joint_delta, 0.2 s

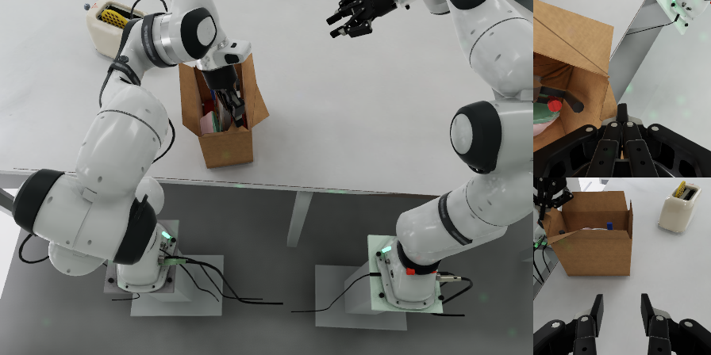R joints 12 -2 -4 -111 56 99 -107, 498 -116 317, -17 80 -58, 98 20 0, 42. L joints 14 -39 -38 -133 -45 80 44, 233 115 245, -40 -31 -86, -70 -51 50, 0. Camera -313 19 1129, 41 2 -91, 6 -100 1

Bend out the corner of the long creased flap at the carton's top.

R500500500500500500500501 L490510486574564487519501
